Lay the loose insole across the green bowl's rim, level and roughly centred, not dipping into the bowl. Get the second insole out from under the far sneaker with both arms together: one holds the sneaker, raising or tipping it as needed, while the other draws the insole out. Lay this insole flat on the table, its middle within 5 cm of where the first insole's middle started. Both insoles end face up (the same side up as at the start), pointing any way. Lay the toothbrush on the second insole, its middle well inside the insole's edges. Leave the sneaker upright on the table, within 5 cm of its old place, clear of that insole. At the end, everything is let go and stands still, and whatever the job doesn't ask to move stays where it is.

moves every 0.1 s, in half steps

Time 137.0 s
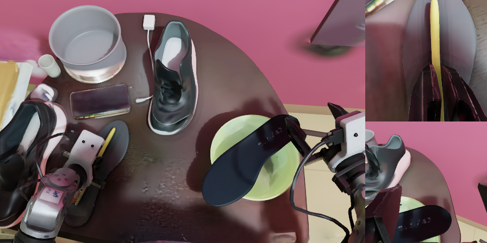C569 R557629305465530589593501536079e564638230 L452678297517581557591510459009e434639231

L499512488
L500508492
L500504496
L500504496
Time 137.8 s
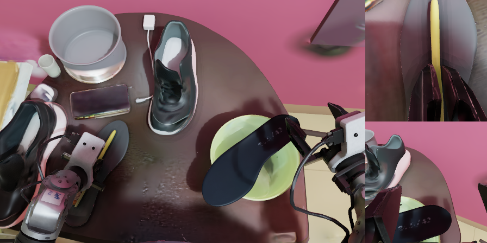C569 R557629305465530589593501536079e564638230 L452679296517581556590510458009e434639231

hold
hold
L500502498500500500522
L500502500500500500522
L500500502500500500516
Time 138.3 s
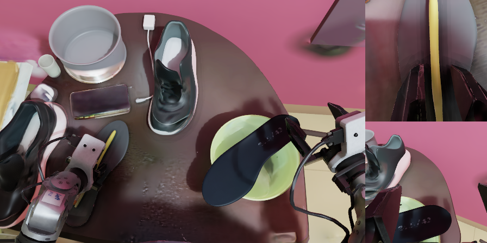C569 R557629305465530589593501536079e564638230 L451680295517582554590510458027e434639230

L500496506
L500496506
L500496506
L500496504
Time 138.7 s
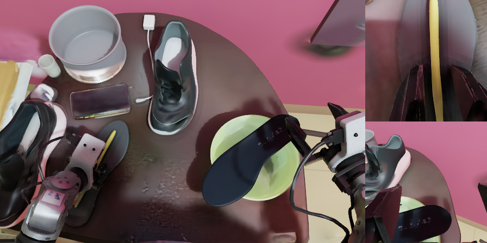C569 R557629305465530589593501536079e564638230 L452680295517582555590510458029e434639231

L500474504
L500450502
L501430520506500492500
L500426534511500485500
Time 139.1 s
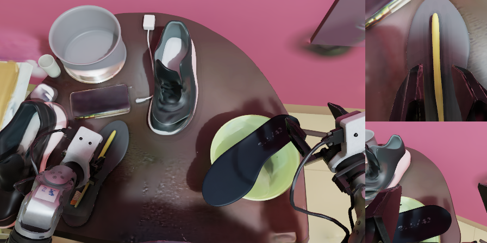C569 R557629305465530589593501536079e564638230 L452673297518581556590510458029e433638233

L499430554517500477540
L499436562519500473540
L497452556517500477537
L498462544513500483517
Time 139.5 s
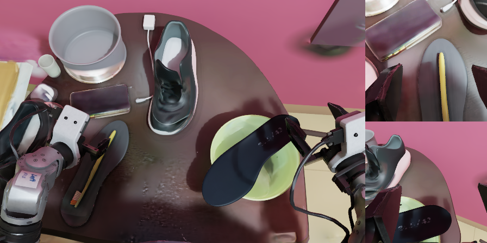C569 R557629305465530589593501536079e564638230 L452662307528571564591502458073e432636238

L497480524507500490506
L497488512504500494500
L498494504
L498496502
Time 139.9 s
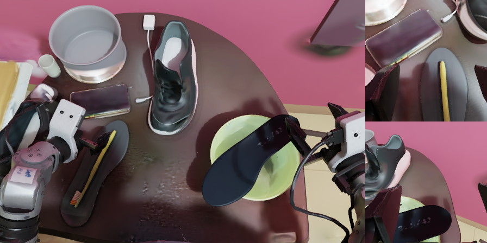C569 R557629305465530589593501536079e564638230 L452660310531568566591500458079e432635240

L498498500
hold
hold
hold
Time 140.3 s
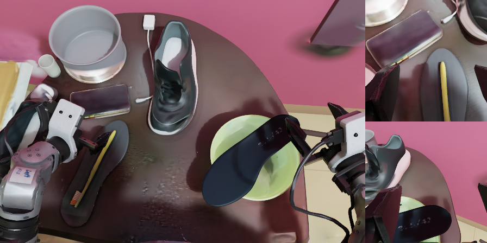C569 R557629305465530589593501536079e564638230 L452659310531568567591499458079e432635239

hold
hold
hold
hold
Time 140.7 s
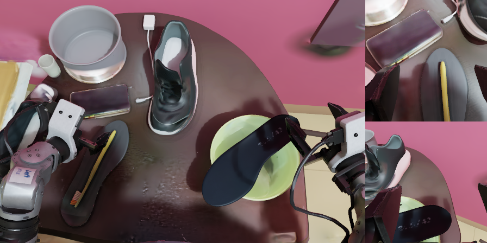C569 R557629305465530589593501536079e564638230 L452659310531568567591499458079e432635239

hold
hold
hold
hold
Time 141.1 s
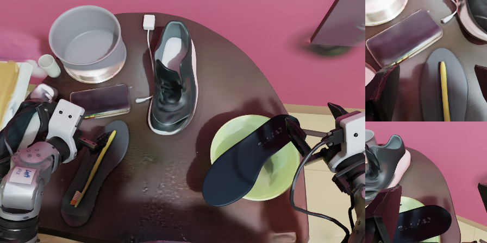C569 R557629305465530589593501536079e564638230 L452660310531568567591499458079e432635239

hold
hold
hold
hold
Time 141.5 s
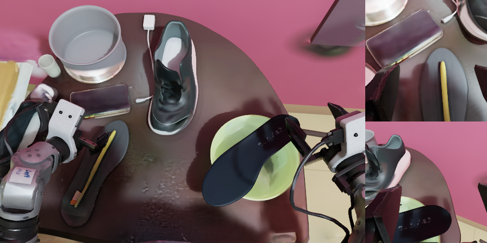C569 R557629305465530589593501536079e564638230 L452660310531568566591499458079e432635239

done
